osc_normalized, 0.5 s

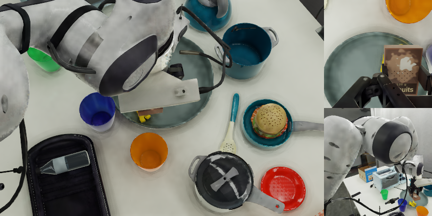R 649 33 119, -2 -1 -100, -92 38 2, 48. Camera 485 -282 918, 20 32 -93, 85 -53 0

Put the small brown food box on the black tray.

[-0.322, -0.133, 0.035, -0.005, 0.007, -0.009, -0.09]
